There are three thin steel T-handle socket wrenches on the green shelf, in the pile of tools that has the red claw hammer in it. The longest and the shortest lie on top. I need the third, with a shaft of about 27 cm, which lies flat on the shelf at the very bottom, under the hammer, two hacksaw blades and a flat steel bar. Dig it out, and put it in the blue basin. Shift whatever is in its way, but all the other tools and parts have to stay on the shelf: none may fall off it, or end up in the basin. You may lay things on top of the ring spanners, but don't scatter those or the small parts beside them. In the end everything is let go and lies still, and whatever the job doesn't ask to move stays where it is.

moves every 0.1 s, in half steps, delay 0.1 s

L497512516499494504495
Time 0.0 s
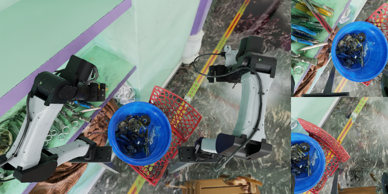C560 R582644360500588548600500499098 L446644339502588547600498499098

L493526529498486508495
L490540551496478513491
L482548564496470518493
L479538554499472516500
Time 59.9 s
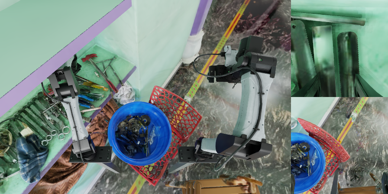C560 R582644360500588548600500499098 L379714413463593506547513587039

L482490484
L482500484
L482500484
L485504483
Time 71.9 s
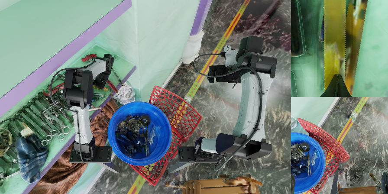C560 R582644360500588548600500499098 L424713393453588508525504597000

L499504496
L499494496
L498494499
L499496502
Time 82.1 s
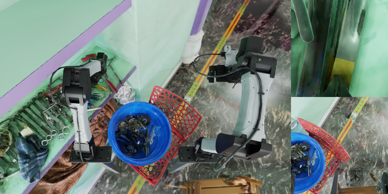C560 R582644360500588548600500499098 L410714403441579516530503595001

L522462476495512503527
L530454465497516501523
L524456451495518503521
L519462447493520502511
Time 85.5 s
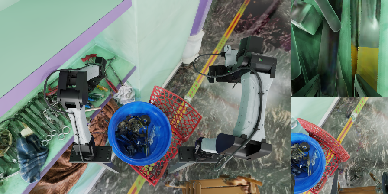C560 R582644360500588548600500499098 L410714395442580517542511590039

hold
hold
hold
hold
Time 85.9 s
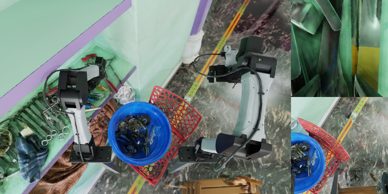C560 R582644360500588548600500499098 L410714395442580517542511590039

L500492500
L500484500
L503470499
L506456500
L517450520503498505500
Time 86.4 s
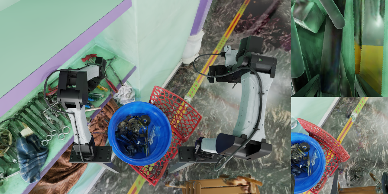C560 R582644360500588548600500499098 L410714393442580515541513590039

L526446538504496508500
L523450566505494512500
L524460585504494514500
L496464591503496509500
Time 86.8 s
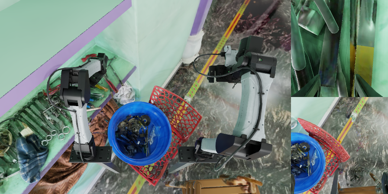C560 R582644360500588548600500499098 L412710397440580509539520590039

L473462592507498504500
L467462578508502500500
L443466560506504495500
L427474546502506488500
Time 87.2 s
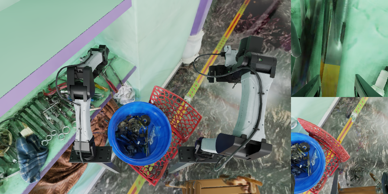C560 R582644360500588548600500499098 L410707410440579509538519591039

L419478544501510484500
L444482533500510487500
L447490521498512487500
L444496518500512485500
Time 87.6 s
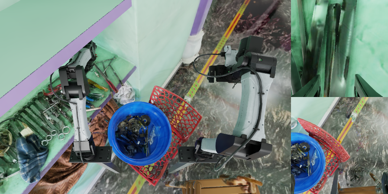C560 R582644360500588548600500499098 L397706413445583508539517590039

L434498517502512482500
L439494514502510486500
L448494513504510489500
L462492515506512489500
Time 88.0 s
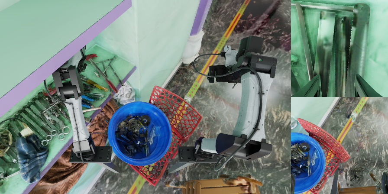C560 R582644360500588548600500499098 L386709413452588507542515589039

L468492515506512489500
L465494510503508490500
L470492509504506493500
L475490513506506495500
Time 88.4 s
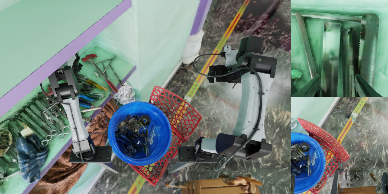C560 R582644360500588548600500499098 L381710412458590508546513588039

L481488513506506495500
L481488513505506497500
L479488512507506498500
L479488514507504498500
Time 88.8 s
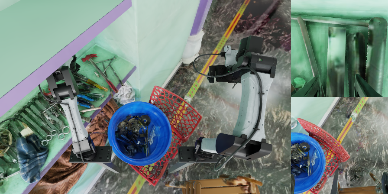C560 R582644360500588548600500499098 L378711412461592509547512587039

L482488511505504497500
L489488509
L492486512
L496482513
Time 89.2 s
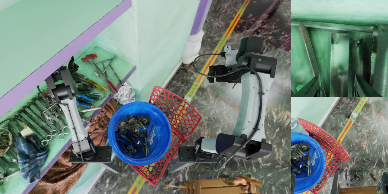C560 R582644360500588548600500499098 L376712412462592510548511587039

L496482513
L494482513
L494482513
L494482513
L494482513
L494482513
L494484511
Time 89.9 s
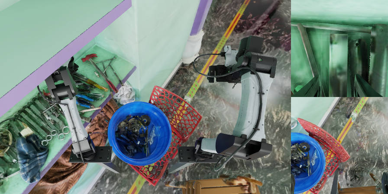C560 R582644360500588548600500499098 L376712412463592510549510587039

L494484511
L494486511
L496488507
L497494503
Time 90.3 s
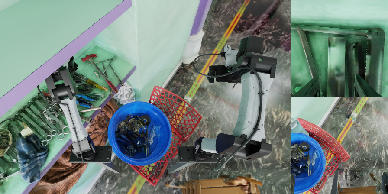C560 R582644360500588548600500499098 L376711413462592512549509587039

L497494503
L497494503
L497494503
L497494503
L497494501
L499496502
hold
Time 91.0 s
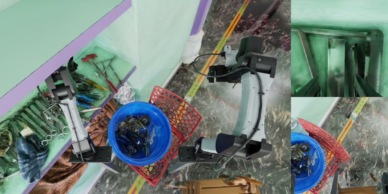C560 R582644360500588548600500499098 L375710413462592512549509587039

hold
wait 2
L500506500
L499512502503500499500
L499518502
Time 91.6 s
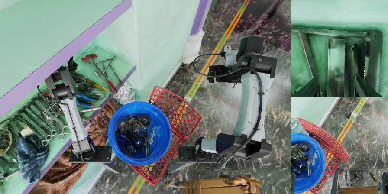C560 R582644360500588548600500499098 L375710414462592513549508587039

L499518497
L500526492
L501530490
L500500500500500500500
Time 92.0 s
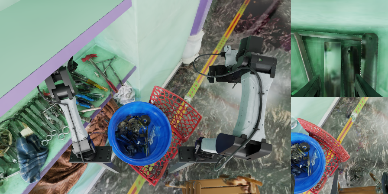C560 R582644360500588548600500499098 L375710415462591515549506587039

L500500500
hold
hold
L499500502502500501495
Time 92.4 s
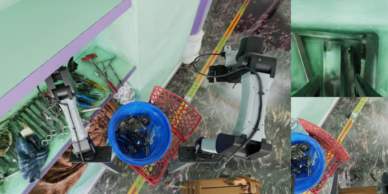C560 R582644360500588548600500499098 L375710415462592514549507587039

L499500502502500501495
L500500500500500500494
L500500500500500500494
L499500502502500501494
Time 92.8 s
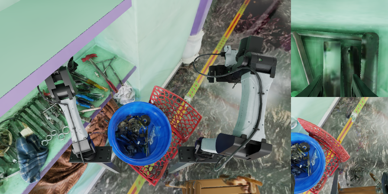C560 R582644360500588548600500499098 L375711415462592514549507587032

L499500502502500501494
L500500500500500500494
L500500500500500500494
L499500502502500501494
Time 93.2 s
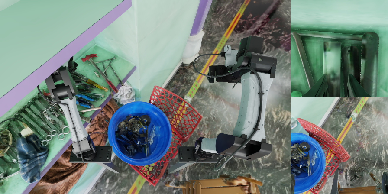C560 R582644360500588548600500499098 L375711415462592514549507587024

L499500502502500501494
L500500500500500500494
L500500500500500500494
L499500502502500501494
